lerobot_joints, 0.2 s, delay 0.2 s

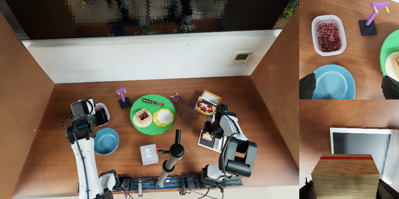R joints -17 87 55 -56 -4 8, 250 -310 81, 6 5 -100, -40 -91 -7, 55. L joints 15 62 76 -63 8 -3, 279 301 306, 65 4 -76, 24 -96 15, 75. Camera -106 41 1012, 55 0 -83, -3 -100 -2
{"right_j1.pos": -17.2, "right_j2.pos": 86.9, "right_j3.pos": 54.6, "right_j4.pos": -55.9, "right_j5.pos": -3.7, "right_j6.pos": 7.7, "right_grip.pos": 58, "left_j1.pos": 15.2, "left_j2.pos": 62.4, "left_j3.pos": 76.2, "left_j4.pos": -62.8, "left_j5.pos": 7.9, "left_j6.pos": -3.2, "left_grip.pos": 79}

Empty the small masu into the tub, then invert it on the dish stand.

{"right_j1.pos": -18.3, "right_j2.pos": 86.7, "right_j3.pos": 53.0, "right_j4.pos": -56.6, "right_j5.pos": 0.1, "right_j6.pos": 6.6, "right_grip.pos": 15, "left_j1.pos": 16.0, "left_j2.pos": 62.5, "left_j3.pos": 74.4, "left_j4.pos": -62.4, "left_j5.pos": 2.1, "left_j6.pos": 1.4, "left_grip.pos": 79}
